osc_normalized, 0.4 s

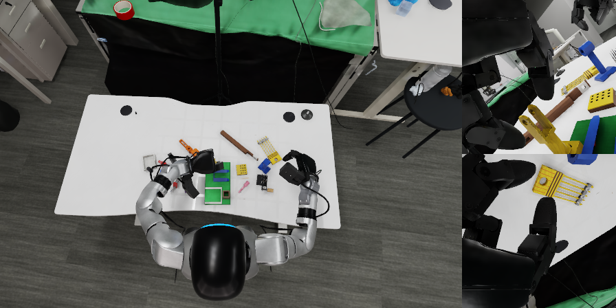R 320 -253 113, 23 57 -79, 97 -13 18, 26, tips 4 70 133, 2 103 128, -42 45 65. L 336 45 101, 55 -17 -82, 14 98 -12, 43, tips 12 -58 128, 11 -110 133, -36 -43 60. Camera -3 -33 1091, 36 0 -93, -2 -100 0

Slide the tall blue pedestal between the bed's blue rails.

[0.034, 0.130, -0.183, -0.002, 0.000, 0.004, 0.55, 0.000, 0.000, 0.000, 0.000, 0.000, 0.000, 0.000, 0.000, 0.000, 0.000, 0.000, 0.000, 0.000, 0.000, 0.000, -0.02, 0.000, 0.000, 0.000, 0.000, 0.000, 0.000, 0.000, 0.000, 0.000]
